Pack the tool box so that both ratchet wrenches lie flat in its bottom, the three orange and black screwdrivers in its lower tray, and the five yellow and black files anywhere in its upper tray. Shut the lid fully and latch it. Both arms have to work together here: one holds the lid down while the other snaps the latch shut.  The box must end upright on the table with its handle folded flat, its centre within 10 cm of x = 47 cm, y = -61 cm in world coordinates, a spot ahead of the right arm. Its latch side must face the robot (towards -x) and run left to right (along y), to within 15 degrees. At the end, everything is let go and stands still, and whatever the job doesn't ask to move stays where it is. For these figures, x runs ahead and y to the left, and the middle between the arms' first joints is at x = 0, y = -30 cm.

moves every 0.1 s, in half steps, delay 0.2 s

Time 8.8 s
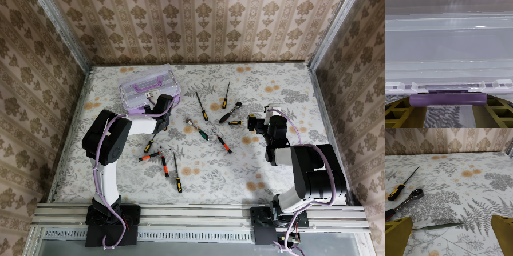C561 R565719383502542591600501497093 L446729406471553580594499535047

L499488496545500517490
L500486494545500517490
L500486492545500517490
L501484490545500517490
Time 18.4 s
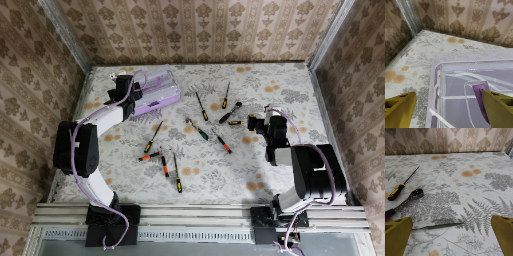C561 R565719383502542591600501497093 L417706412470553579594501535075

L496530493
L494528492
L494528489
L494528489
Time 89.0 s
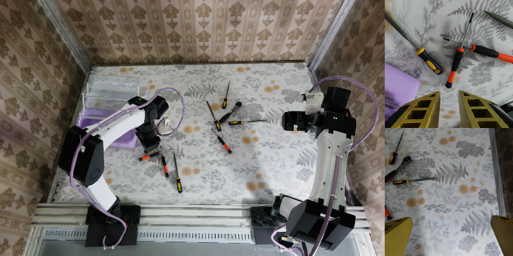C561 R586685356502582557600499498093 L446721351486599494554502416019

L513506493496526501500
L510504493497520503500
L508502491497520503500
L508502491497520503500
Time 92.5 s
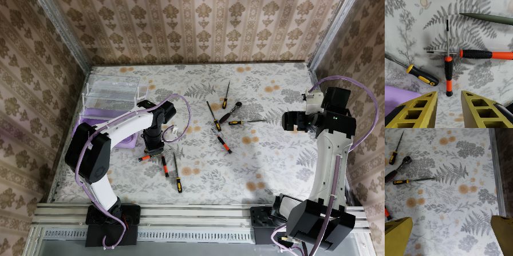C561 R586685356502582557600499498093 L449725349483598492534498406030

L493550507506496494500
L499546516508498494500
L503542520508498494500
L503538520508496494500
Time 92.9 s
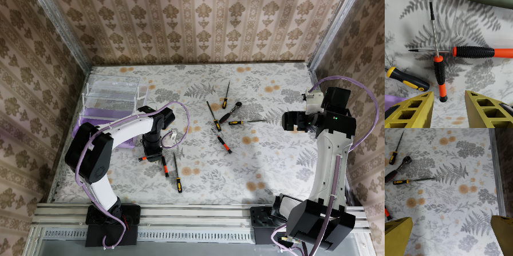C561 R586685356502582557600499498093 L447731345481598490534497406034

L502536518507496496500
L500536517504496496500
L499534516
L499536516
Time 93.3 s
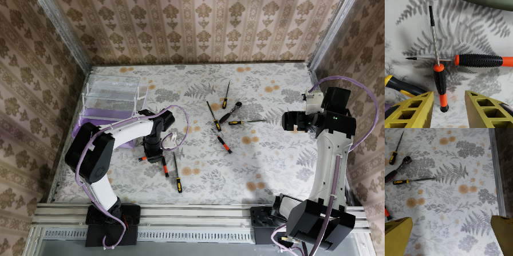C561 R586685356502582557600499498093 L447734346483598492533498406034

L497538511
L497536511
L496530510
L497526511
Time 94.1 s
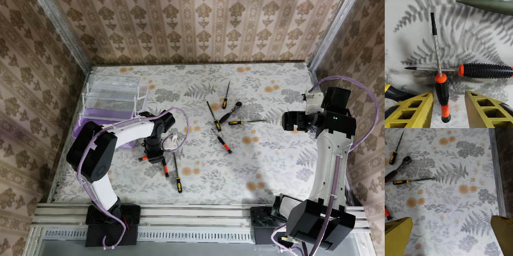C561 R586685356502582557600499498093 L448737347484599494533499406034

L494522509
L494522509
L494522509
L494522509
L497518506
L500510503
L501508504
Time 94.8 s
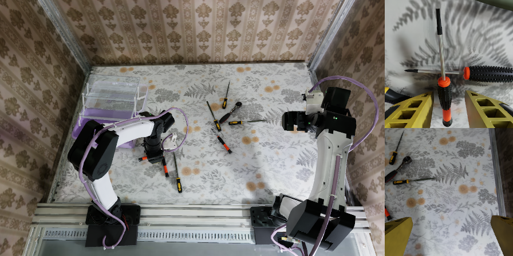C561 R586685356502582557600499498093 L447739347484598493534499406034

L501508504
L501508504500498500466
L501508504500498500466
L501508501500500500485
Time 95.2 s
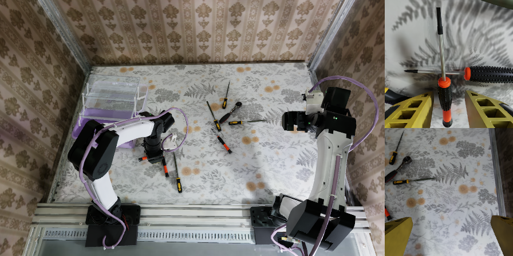C561 R586685356502582557600499498093 L447739348484598493534499406024

L501508501499498499489
L503508500499498499489
L503508500499498499489
L503508500
L501508501
L501508501
L501508501
L501508501
L501508501
L501508501
L500508500
L500492500
L500476500
L500442500503502497490
L500408503504504493490
L501366504510510490490
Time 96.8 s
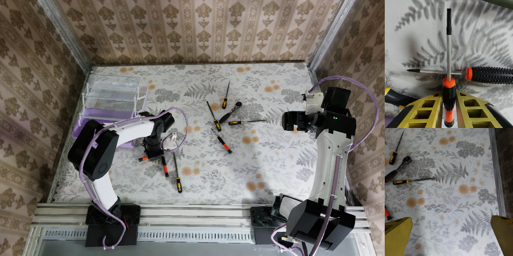C561 R586685356502582557600499498093 L447739348483598493534499406012

L503336506515512484490
L497328500515516484490
L489332492514518486490
L470360499513520490490
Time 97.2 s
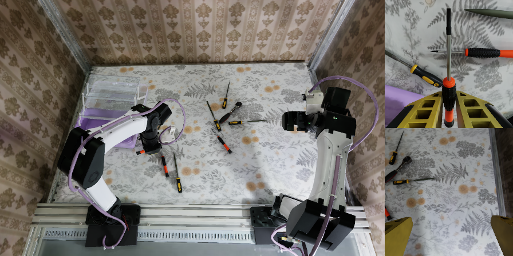C561 R586685356502582557600499498093 L448723350488599501530505405012

L455382506514520491490
L438418520514520494490
L431444533516520496490
L435458540517522497490
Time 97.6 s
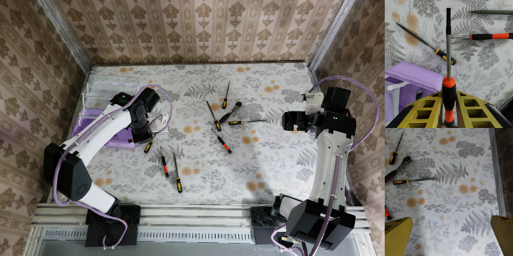C561 R586685356502582557600499498093 L443705354493599510524511404012

L438462548520522497490
L444464557527524496490
L444464565530524496490
L466466551525520494490
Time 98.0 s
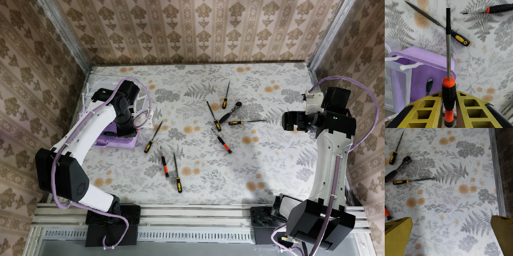C561 R586685356502582557600499498093 L430703359492599512519514403012

L466468551527520496490
L464468557527520496490
L449470565528518497490
L466472554525516497490
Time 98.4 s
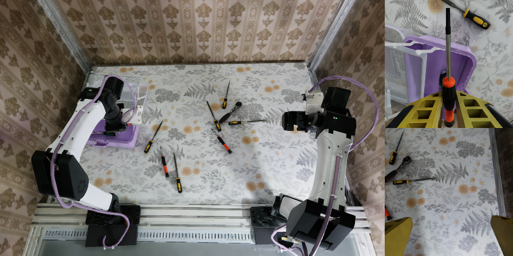C561 R586685356502582557600499498093 L420702365492598519512520403012

L469474560525518500490
L464476565524520501490
L448478575525518503490
L462476564524516501490
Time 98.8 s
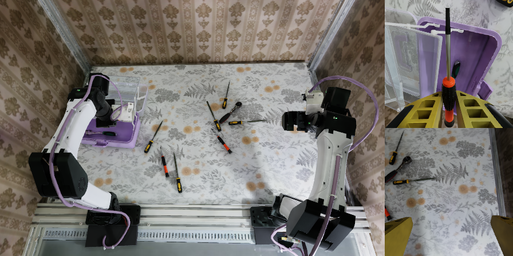C561 R586685356502582557600499498093 L411701371491596527507528404012

L465468572528518503490
L461464579530518504490
L448466587531516505490
L448480589530516507490
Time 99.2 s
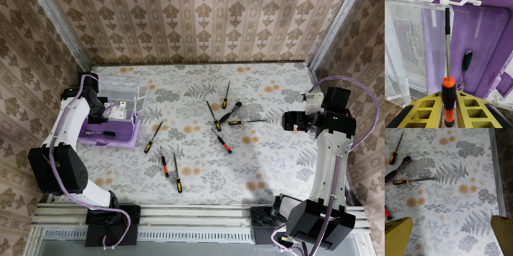C561 R586685356502582557600499498093 L403702377489594531501531405012

L455492591531518508490
L475508585527516507490
L491518575525512503490
L503522559520508500490
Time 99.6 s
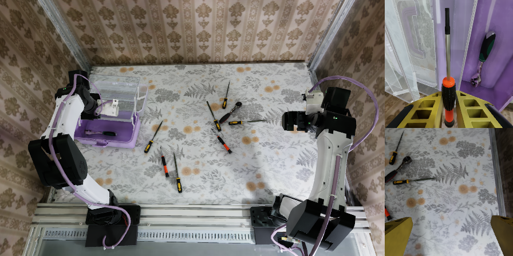C561 R586685356502582557600499498093 L393706385486592537495537407012

L507522547517506497490
L510516541516506498490
L510510538514506497490
L513506535514504497490
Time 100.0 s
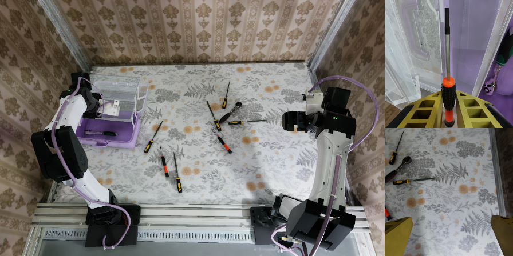C561 R586685356502582557600499498093 L391712391486590540492539408012

L512504534514504497490
L513500530513504496490
L511500528513504496490
L511504525510504496490
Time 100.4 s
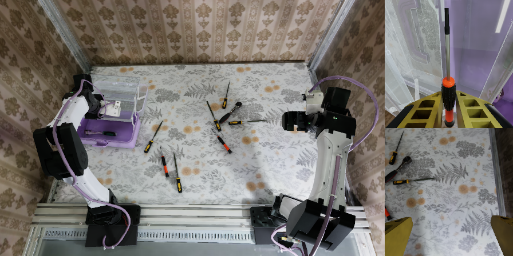C561 R586685356502582557600499498093 L391715393485590542492541409012

L514506525510504496490
L514500523510504496490
L514496520510504496490
L513492518510504496490
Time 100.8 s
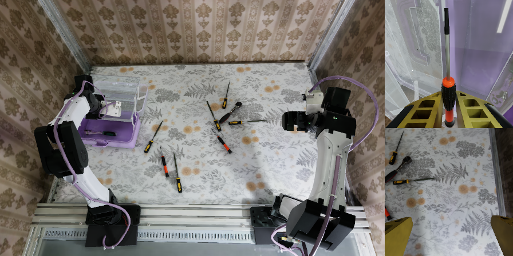C561 R586685356502582557600499498093 L391718394485589542492542409012

L514492517508504494490
L514490517507504496490
L514490517507504496490
L514490517507504496490
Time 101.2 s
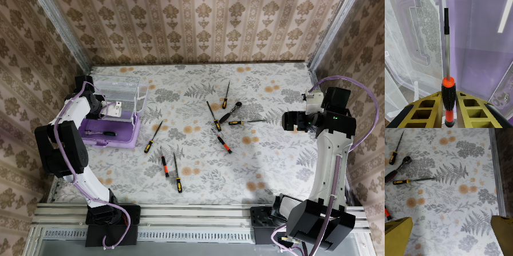C561 R586685356502582557600499498093 L391718395485589543492542410012

L513490515507504496490
L513490515507502496490
L513490515507502496490
L513490515507502496490
L513490515507504496490
L513490515507504496490
L513490515507504496490
L513488515507502496490
L513488515508502497490
L510488515508502497490
L510488515508502497490
L510490513507502499490
L510490513506502497490
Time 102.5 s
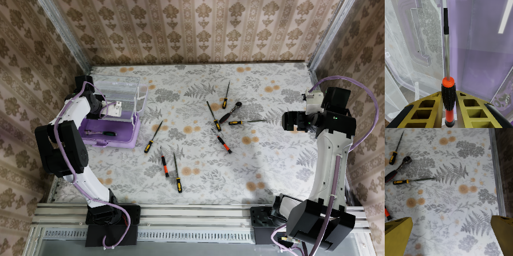C561 R586685356502582557600499498093 L391718395486589543492543410012

L510490513506502497490
L509490511506502497490
L509490511506502497490
L509490511506502497490
L509490511506502497490
L509490511506502497514
L509490511506502500507
L507490510506502500505
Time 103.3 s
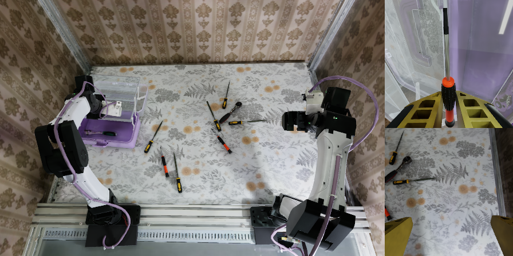C561 R586685356502582557600499498093 L391718395487589544492543410012

L504494504
L504494504
L503494503
L503494503
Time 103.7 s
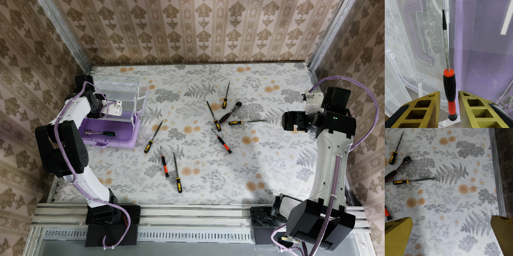C561 R586685356502582557600499498093 L392718396487588545491544411019

L503494503
L503494503
L503484500
L501474496
L500444486
L500416475
L498382465
L497358458504498499500
L507372450503492494500
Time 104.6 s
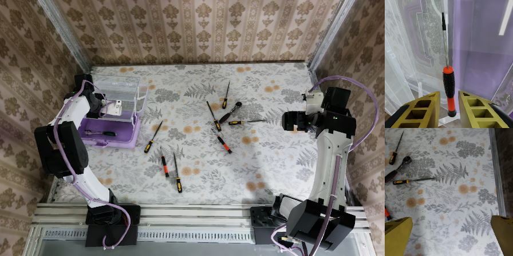C561 R586685356502582557600499498093 L392714395488589544491544410019

L518398439497486489500
L534442429490476479500
L545466426487466470500
L559476429488460466500
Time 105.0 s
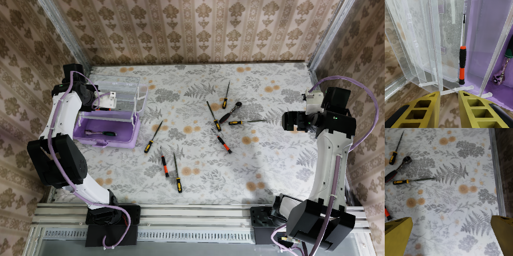C561 R586685356502582557600499498093 L393697391488587548494547412019

L569476430490456465500
L569478427490452465500
L566486425487448465500
L566494422484446465500
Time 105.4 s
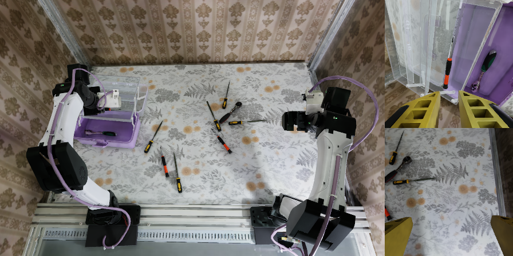C561 R586685356502582557600499498093 L402695384494591542515542411019

L565498420483446466500
L565498420481444468500
L562496420481442470500
L560498422480442472500
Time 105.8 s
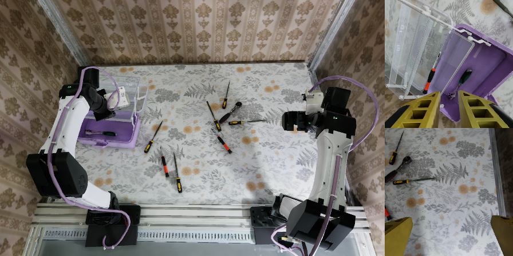C561 R586685356502582557600499498093 L412694377500593537540534415019

L559502420479442473500
L553512423477440478500
L550520423476440479500
L546530428477438480500
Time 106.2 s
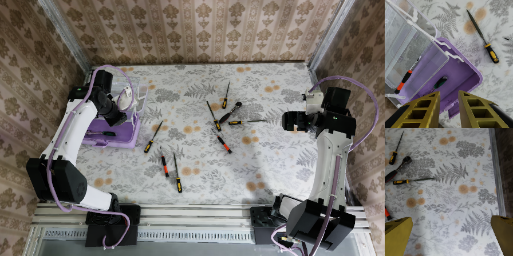C561 R586685356502582557600499498093 L423695369504595530562521425019

L543536430479436485500
L542538432480436486500
L542536438482436487500
L539534443483436492500
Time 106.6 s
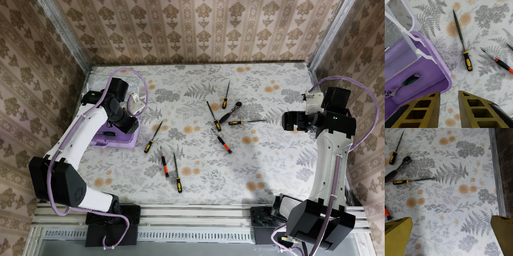C561 R586685356502582557600499498093 L433701361507598521580507441019

L539534449484436493500
L541536453486436494500
L541540456487434496500
L541544456487434499500
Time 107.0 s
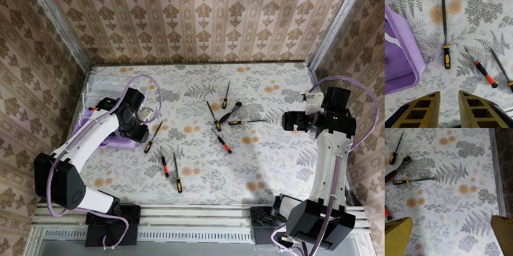C561 R586685356502582557600499498093 L441708353507599512593498463019

L542548457484434502500
L538550459484436504500
L532544464486440506500
L522536469490448507500
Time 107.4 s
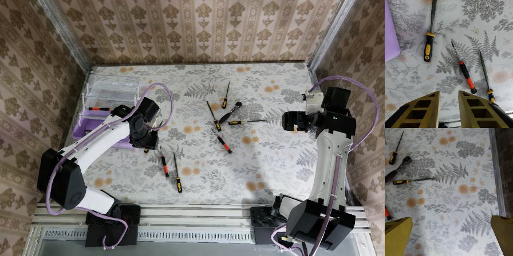C561 R586685356502582557600499498093 L450714346506600507599495489019

L515528476493456507500
L508526477493462507500
L504524479493468507500
L500520480494474509500
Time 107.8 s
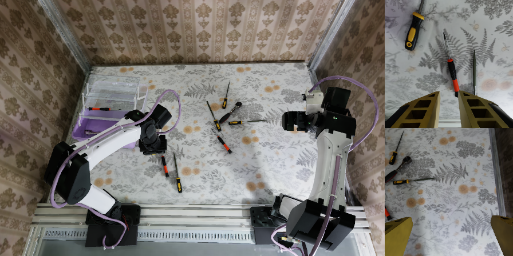C561 R586685356502582557600499498093 L456720342505600504599495510019

L500518480494478509500
L496516482496482507500
L494516483496484507500
L493516482494484509500
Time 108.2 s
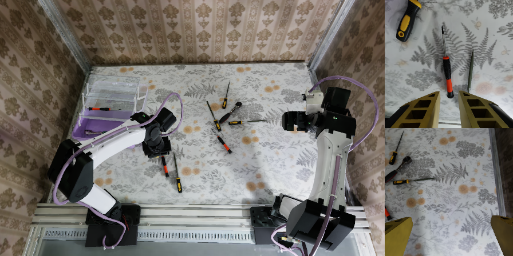C561 R586685356502582557600499498093 L459722341504600503598495521019

L496516482494486509500
L491512483494488509500
L489508486496492507500
L484506487496494507500
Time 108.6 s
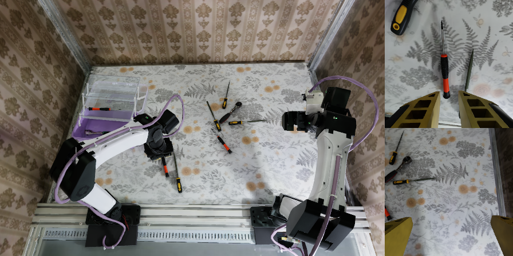C561 R586685356502582557600499498093 L460723340504600502596496527019

L484506487496496507500
L484506487496496507500
L484506487496496507500
L484506487496498507500
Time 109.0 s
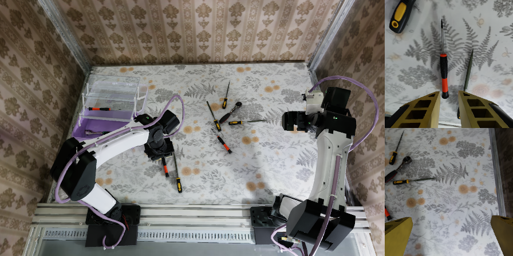C561 R586685356502582557600499498093 L460724340504600502596496529019

L484506487496498507500
L484506487496498507500
L484506487496498507500
L484506487496498507500
L486506489496498507500
L487504490499498507500
L489502492497498506500
L490502493497500506500
L491500494
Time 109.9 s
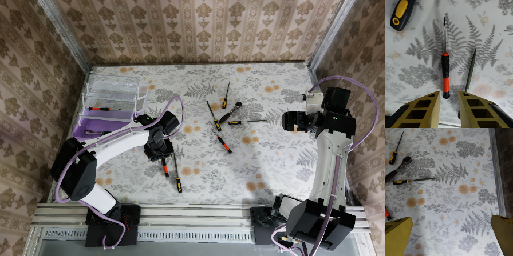C561 R586685356502582557600499498093 L460724339503600501596497529019

L491500494
L491500494
L491500494
L491500494
L491500494
L494500497
L496498499
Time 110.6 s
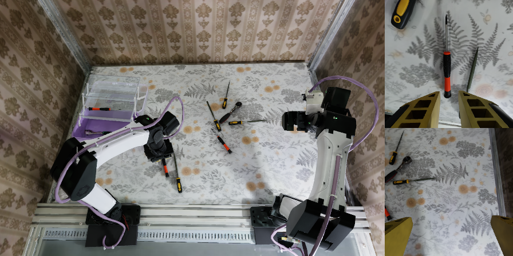C561 R586685356502582557600499498093 L459724338502600500596498530019

hold
hold
hold
hold
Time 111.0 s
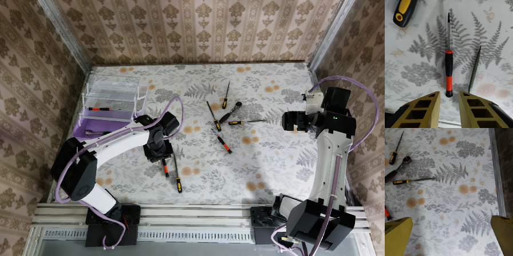C561 R586685356502582557600499498093 L459725338502600499596499530019

L499508501501500501516
L501520501501500501516
L503540500501500501509
L504554501
L507554507506498497500
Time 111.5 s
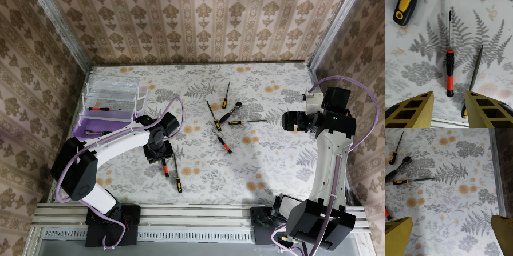C561 R586685356502582557600499498093 L458726337500600498596500529034

L511544514508498494500
L516536518510498493500
L516530518510498493500
L514526517508500494500
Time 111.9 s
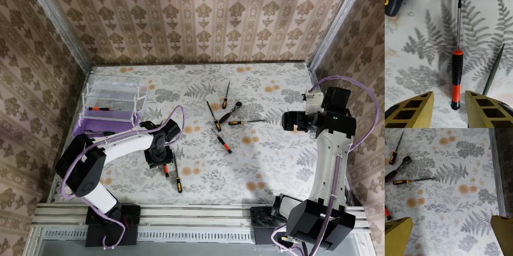C561 R586685356502582557600499498093 L458733335498600496596503529034

L511524514508500494500
L511520514507500496500
L509520511507500496500
L507520513507498496500
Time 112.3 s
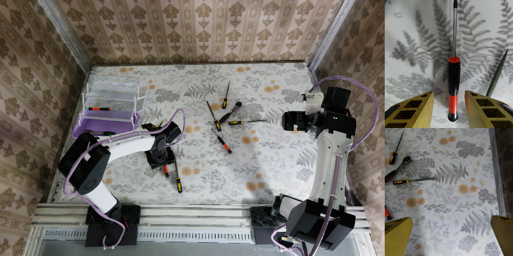C561 R586685356502582557600499498093 L458737335499600497596502529034

L507518513507498496500
L507514513506498497500
L507508513506500497500
L507508513506500497500
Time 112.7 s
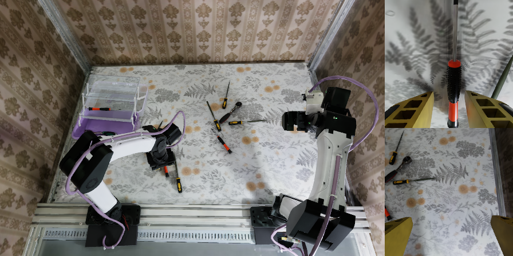C561 R586685356502582557600499498093 L458739335500600497596501529034

L507508513506500497500
L507508513506500497500
L507508513506498497500
L507508513506500497500
L507508513506500497500
L507508513506498497466
L507508513506500497466
L504508510504498499486
L503508508504498499490
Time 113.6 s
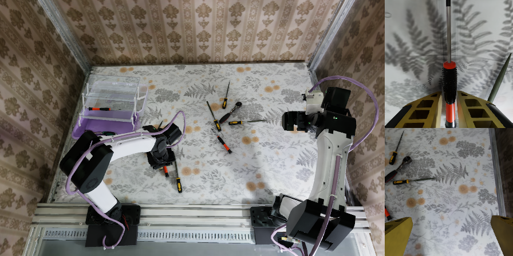C561 R586685356502582557600499498093 L459739336500600498596500529013

L503508508504500499490
L503508508504500499490
L503508508
L503508508
L503508508
L503508508
L503508508
L501508507
L501508507
L501506507
L499492504504498499490
L499476501
L490444513504490499490
L482412521506480497490
L468376538507466496490
L456352553508454494490
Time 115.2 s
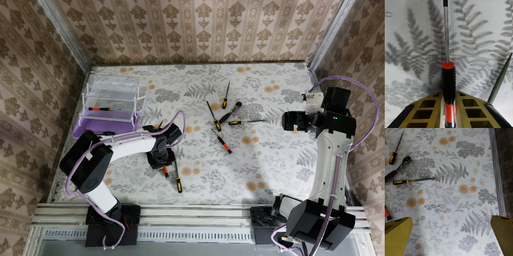C561 R586685356502582557600499498093 L459738336500600497595501530011

L442348553506448497490
L434352541501446499490
L427364537500444500490
L422370536499444499490
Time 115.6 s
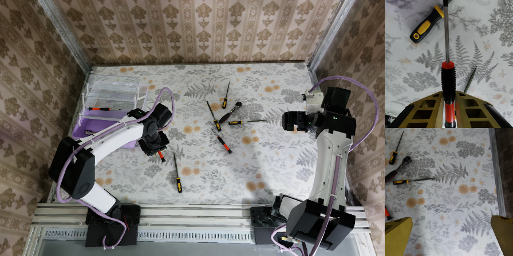C561 R586685356502582557600499498093 L455720346504600503587495549011

L421398537499448499490
L421424537499452499490
L428452533496460499490
L432472537494462500490
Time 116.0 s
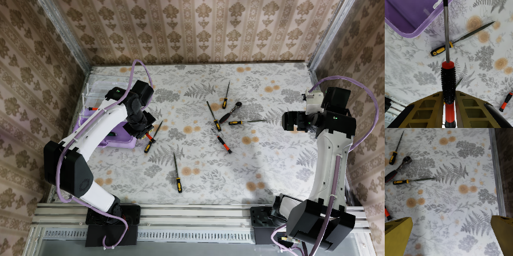C561 R586685356502582557600499498093 L444703356505600508570491571011

L434478547499464499490
L432480554500464497490
L451478536503474497490
L452478540503474497490
